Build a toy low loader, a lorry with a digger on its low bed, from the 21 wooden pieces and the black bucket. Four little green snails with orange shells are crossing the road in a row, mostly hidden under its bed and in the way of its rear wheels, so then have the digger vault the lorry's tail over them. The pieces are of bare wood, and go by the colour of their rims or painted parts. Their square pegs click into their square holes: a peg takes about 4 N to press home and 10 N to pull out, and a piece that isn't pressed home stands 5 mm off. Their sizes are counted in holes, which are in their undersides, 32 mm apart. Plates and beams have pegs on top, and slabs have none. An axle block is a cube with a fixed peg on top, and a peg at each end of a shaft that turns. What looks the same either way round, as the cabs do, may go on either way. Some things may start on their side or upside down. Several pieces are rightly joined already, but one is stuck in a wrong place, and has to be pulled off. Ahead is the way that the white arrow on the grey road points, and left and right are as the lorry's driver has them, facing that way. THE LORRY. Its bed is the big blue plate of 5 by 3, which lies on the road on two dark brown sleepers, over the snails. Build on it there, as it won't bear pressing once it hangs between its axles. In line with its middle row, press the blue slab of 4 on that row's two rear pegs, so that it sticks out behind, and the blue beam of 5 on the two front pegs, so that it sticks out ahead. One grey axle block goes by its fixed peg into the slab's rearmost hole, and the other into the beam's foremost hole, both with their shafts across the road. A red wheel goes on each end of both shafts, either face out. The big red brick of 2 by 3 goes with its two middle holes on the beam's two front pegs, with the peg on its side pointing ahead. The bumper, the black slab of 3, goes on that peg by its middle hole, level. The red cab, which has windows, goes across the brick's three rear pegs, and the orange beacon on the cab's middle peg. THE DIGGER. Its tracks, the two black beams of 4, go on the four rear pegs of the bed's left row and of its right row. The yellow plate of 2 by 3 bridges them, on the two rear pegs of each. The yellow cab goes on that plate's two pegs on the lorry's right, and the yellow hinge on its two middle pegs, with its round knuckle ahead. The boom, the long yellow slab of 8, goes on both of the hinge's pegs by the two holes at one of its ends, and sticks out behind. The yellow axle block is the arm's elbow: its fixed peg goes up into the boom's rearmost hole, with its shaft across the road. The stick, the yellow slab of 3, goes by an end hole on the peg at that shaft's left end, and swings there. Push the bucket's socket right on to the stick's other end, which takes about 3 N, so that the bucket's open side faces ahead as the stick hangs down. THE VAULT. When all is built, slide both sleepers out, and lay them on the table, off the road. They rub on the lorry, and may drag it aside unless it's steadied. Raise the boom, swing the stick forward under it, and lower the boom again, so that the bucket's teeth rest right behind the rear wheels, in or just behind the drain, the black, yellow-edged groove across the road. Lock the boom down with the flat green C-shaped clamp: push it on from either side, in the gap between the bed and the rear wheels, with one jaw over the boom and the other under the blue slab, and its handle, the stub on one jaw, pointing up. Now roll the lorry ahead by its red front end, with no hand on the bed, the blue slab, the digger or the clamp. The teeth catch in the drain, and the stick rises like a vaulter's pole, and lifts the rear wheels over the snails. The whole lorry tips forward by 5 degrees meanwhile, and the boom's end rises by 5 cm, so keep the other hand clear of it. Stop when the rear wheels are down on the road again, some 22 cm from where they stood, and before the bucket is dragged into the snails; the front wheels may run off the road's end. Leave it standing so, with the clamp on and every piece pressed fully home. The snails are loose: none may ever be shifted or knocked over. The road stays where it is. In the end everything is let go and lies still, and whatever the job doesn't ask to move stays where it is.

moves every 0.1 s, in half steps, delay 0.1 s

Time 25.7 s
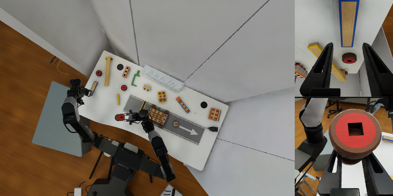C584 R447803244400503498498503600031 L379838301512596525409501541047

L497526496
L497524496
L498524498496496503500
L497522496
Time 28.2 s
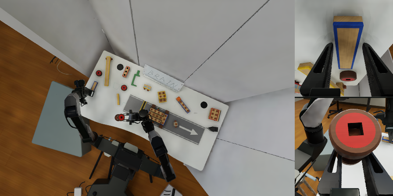C584 R447803244400503498498503600031 L380854302511596524408501540034

L502502500500500500467
L500500500500500500470
L500500500500500500470
L500500500500500500470
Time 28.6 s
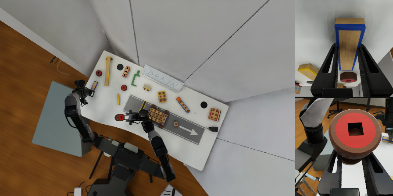C584 R447803244400503498498503600031 L380854302511596524408501539031

L500490502
L498480502
L498462502
L499446504
L498456509506500501490
L498474509506500501490
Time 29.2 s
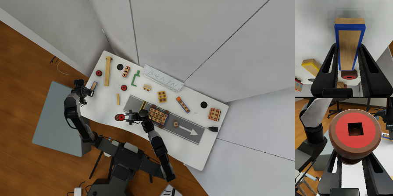C584 R447803244400503498498503600031 L380848302511597523408501539031

L497488505
L498494502
L498494502
L498494502
L498494502
L498494502
L498494502
L498496502
L498496502
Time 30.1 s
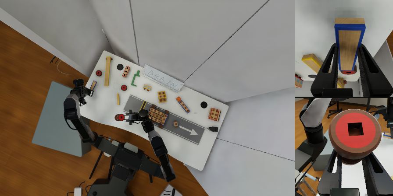C584 R447803244400503498498503600031 L380847302511596524408501539031

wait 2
R520510518495506503490 L507480496505510497490
R540520535491510506490 L516462491509518496490
R555534550487514507490 L528458486513526495490
R560546555481516506490 L537466482517530492490
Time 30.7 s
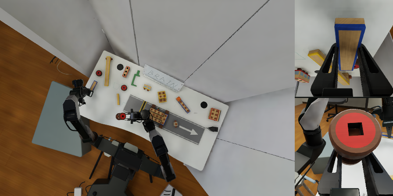C584 R452803249400498503503507600031 L382842301516595527413501549031

R538536535486510503490 L526482487511520494490
R533532532491508504490 L527482484511522494490
R539526539489510506490 L533480483515530493490
R548530545489512506490 L538476478517532492490
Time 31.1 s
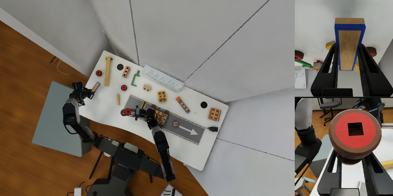C584 R459808255401495509508516598031 L388839298527591532424500564031

R548534547487512505490 L538474478519534492490
R528526527493508504490 L540474478519534492490
R511516512 L538476478517534492490
R505508503 L538476478516534491490
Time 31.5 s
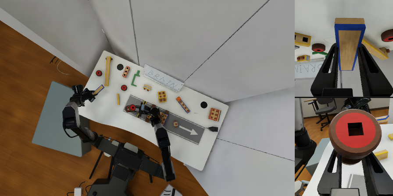C584 R465812261401493514513521597031 L396834294540585535441495581031

R503504504 L538476478516534491490
R503504504 L538476476517532492490
R503504504 L538476476517534492490
R503504504 L540476476516534491490
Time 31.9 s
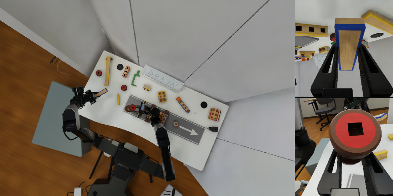C584 R465812261401493514513521597031 L404829290554577533464486592031

R503504504 L538478476516534491490
R503504504 L538478476516534491490
R502504502 L538478478514534491490
L540478476514534491490
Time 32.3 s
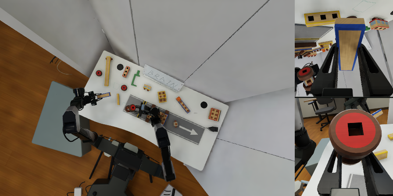C584 R465812261401493514513521597031 L410825286565571528483478596031

L540478478516534491490
L539476480517534492490
L539476480517534492490
L539478480516534491490
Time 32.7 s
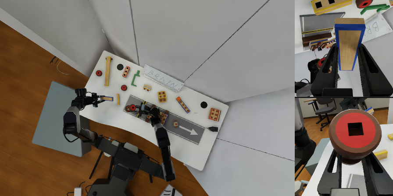C584 R465812261401493514513521597031 L417821281575564519504467594031

L538480478514534491490
L538480478513534491490
L538480478514534491490
L538482478514534491490
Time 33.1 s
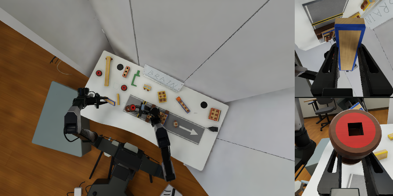C584 R465812261401493514513521597031 L424816277582557508523454586031

L538482478513534491490
L540480478513534491490
L540480478514534491490
L538482478514536491490
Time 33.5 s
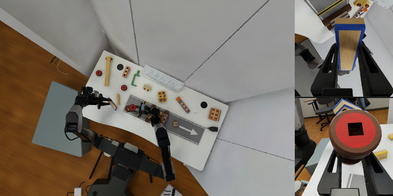C584 R465812261401493514513521597031 L431812273585552495539443572031

L538482478513536491490
L539482480513534491490
L540482478513534491490
L538482478513534491490
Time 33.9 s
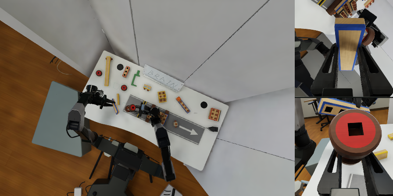C584 R465812261401493514513521597031 L438808268585549480551433554031

L538482478513536491490
L538484478515536493490
L538486478513536493490
L538484478513536493490
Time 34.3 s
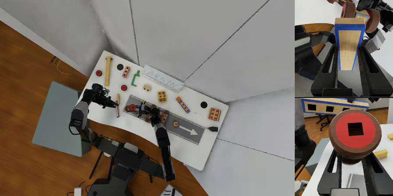C584 R465812261401493514513521597031 L445803264581547466557425532031

L539486480513534493490
L526494487507520496490
L524502489502512498490
L523506491502510500490
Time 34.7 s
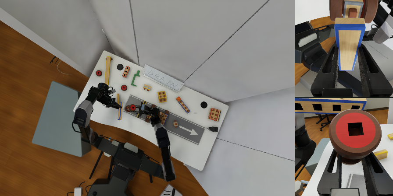C584 R465812261401493514513521597031 L450801261577547457558421518031

L525508491504510499490
L523508491504508499490
L519506492502508498490
L515506493500506498490
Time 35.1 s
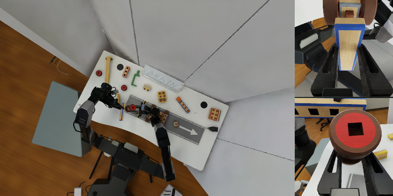C584 R465812261401493514513521597031 L454801259575548454559420513031

L513506493
L514506491
L514506491
L509504492
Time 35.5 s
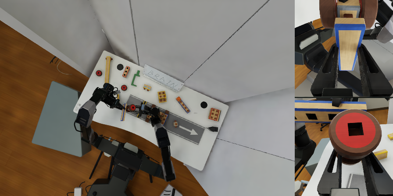C584 R465812261401493514513521597031 L457803259574547453559420512031

L503500495
hold
hold
L507504493502502500490
R500502500 L510510488504502501490
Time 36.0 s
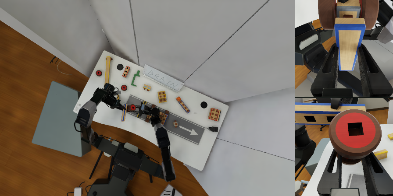C584 R465812261401493514513521597031 L457803258574548453559420512031

L508510488
L505504493
L504502497
L504504497
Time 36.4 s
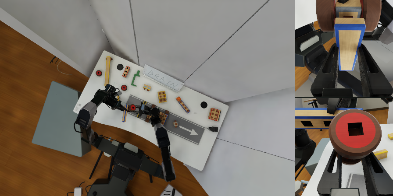C584 R465812261401493514513521597031 L458804257574548453559420510031

L505504497
L505504497
L507506496
L511508494
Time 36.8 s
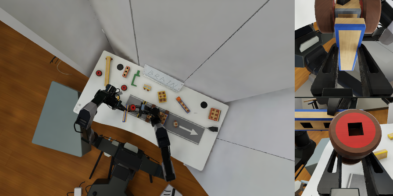C584 R465813261401493515513521597031 L459805257574549454559420510031

R491486498504498501490 L513512491
R485474495507498503490 L514516489498504500490
R482470493509498502490 L512512487
R478464492511498504490 L512512487498506500490
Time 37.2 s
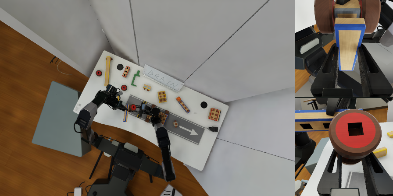C584 R466813262401493515513522597031 L460805257574549455559420510031

R473456489513496503490 L513514485498506500490
R473452489515496505490 L513514485496506501490
R473452489515496505490 L513514485496508501490
R473452489515496505490 L513512485496508501490
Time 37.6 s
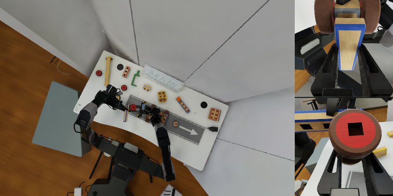C584 R466813262401493515513522597031 L460806257574550455560420510031

R476458491513496503490 L512512487496506501490
R478464490511496502490 L512510487
R482470491509496502490 L510508488498504498490
R484474493507496503490 L510506490
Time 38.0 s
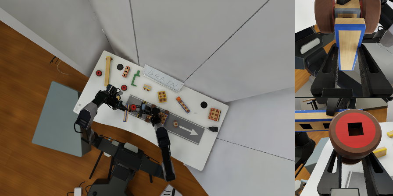C584 R466813262401493515513522597031 L460806257574550455560420510031

R484474493509498502490 L508504490
R484474493509498502490 L508504490
R482474493509498502490 L508506490
R482474493507498503490 L508506490
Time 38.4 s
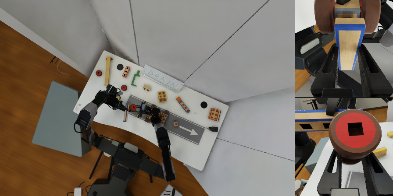C584 R466813262401493515513522597031 L460806257574550455559420510031

R482474493507498503490 L508506490
R482474493509498502490 L508506490
R482474493509498502490 L508506490
R482474493507498503490 L508506490
R482474493507498503490 L508506490
R489486496504498501490 L505504493498502498490
R496494499502498500490 L504502497500502500490
R498502500 L500500498
R502504502500500500490 L500498500502500500490
R502504502 L496496501
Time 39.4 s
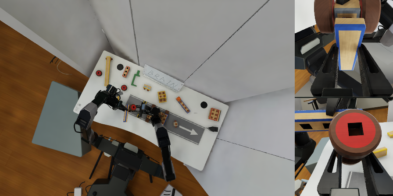C584 R466813262401493514513521597031 L460805257574550454559420509031

L491494504
L489492504
L491494506
L493498506496502499490
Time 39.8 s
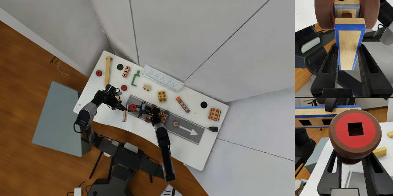C584 R466814262401493515513522597031 L458804257574550455559420509031

L491500508493504497490
L496506509494500499490
L499510506
L500504502
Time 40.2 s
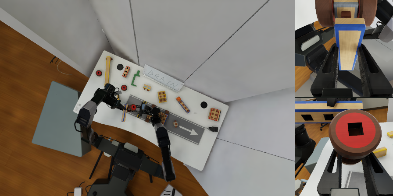C584 R466814262401493515513522597031 L458804258574548453558419510031

hold
hold
L503506495
L504508491496500501490
L504506489
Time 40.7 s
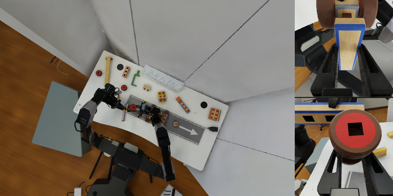C584 R466814262401493515513522597031 L458805258574548453559420511031

L507508494
L510510500
L508508500
L504504497
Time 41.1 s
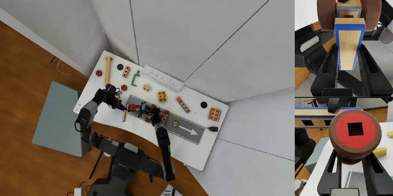C584 R466814262401493515513522597031 L459805258574547453558420511031

L502504498
hold
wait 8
L494494501
L488488502502500500490
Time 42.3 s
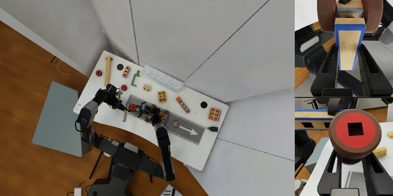C584 R466814262401493515513522597031 L459806257574547452559420511031

L494496501
L503504505
L507504503
L504502499
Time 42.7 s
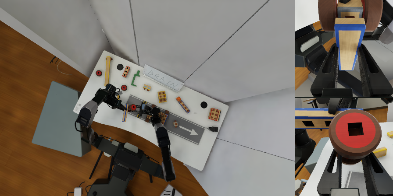C584 R466814262401493515513522597031 L459806258574547452558420511031

L504502497
hold
L502502498
L504502499
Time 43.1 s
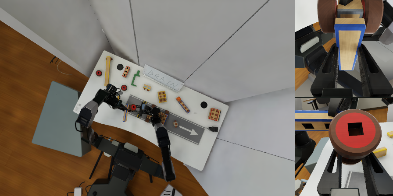C584 R466814262401493515513522597031 L459806258574547452558420511031

L507502496
L509502496
R494488499504500501490 L511508494500502502490
R487476497507498503490 L511512494
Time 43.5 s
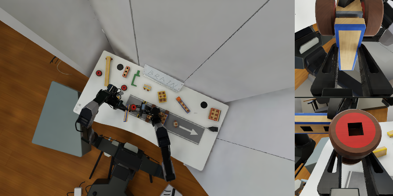C584 R466814262401493515513522597031 L461807257574547452559420511031

R489478496507498503490 L509510494
R485472495511498502490 L507508493
R480466494513498502490 L505508495498504500490
R480462492513498503490 L505508495
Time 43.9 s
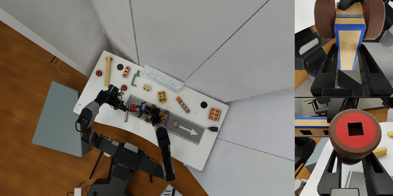C584 R466814262401493514513521597031 L462808257574547452558420511031

R480462494511498504490 L505510495
R480464494511498504490 L505510495
R482468493509498502490 L503508495
R487474495507498503490 L504506497
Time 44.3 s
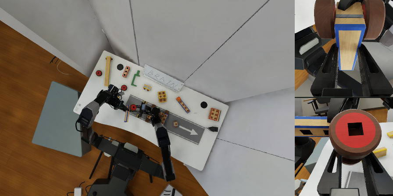C584 R466814262401493514513521597031 L462808257574547452558420511031

R489478496507498503490 L502504500500500502490
R491484498504498501490 L502502500
R491486498
R491484498
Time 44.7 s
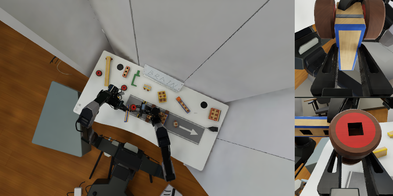C584 R466814262401493514512522597031 L462808257574547452559420512031

R491484498
R491484498
R491484498
R491484498
R491484498
R491486498
R491486498
R498498498502500500490 L500502500
R504510499498500498490 L498500500500500500490
R502508500498500500514
R502506500498500500509
R502506500498500500507
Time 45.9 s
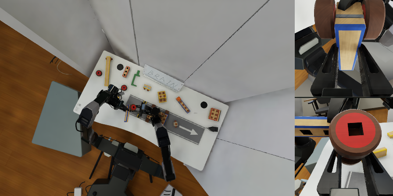C584 R466813262401493514512521597040 L462808257574547452559420511031

R502508500
R502508500
R502508500
R532508496
R562506492498502498500
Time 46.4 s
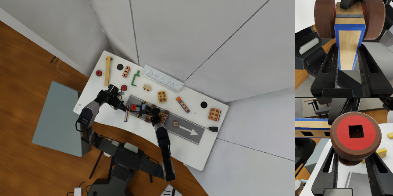C584 R467813261401492513511521597040 L462808257574547452559420511031

R558506496497504496500
R560498496494514493500 L510506498498492509490
R562494485492518489500 L518510498495484515490
R564490483492518491500 L521506494498486513490
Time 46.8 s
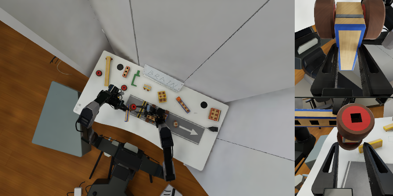C584 R478816259402498519518524595040 L463810257573551455564425519031

R570484484489524488500 L523504493501484514490
R569486480487530484500 L527508494498480519490
R574480475484532483460 L531508494498478519490
R578474474489532484460 L533510493498478519490
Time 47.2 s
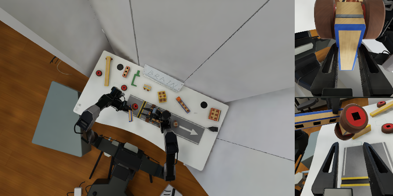C584 R493814255409511540541530586016 L468814257571562465571438533031

R578474472489532484474 L533512493496478519490
R576478470486532482494 L534512495496478521490
R576478470486532482500 L534514495496478521490
R576476472489532484500 L536514495496478521490
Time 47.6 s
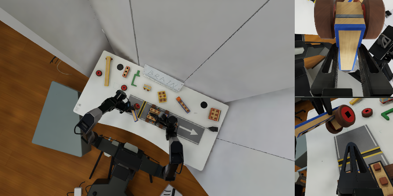C584 R505813251420525554560532573000 L473817257565571473573450547031

R576478472489532484500 L536514495494478522490
R576480470486532482500 L536516495494478522490
R576480470486532482500 L536516495494478522490
R576478472488532482500 L536518495494478522490
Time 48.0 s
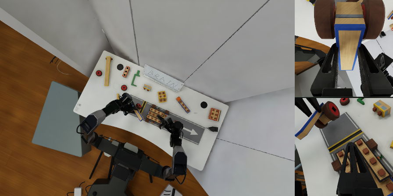C584 R522810246440542568580530552000 L479820256556581482569466564031

R576480472488532482500 L536518495494478522490
R576482472488532482500 L536520495492478522490
R547484482494518489500 L526512497495488513490
R547484482494518489500 L526514497497488513490
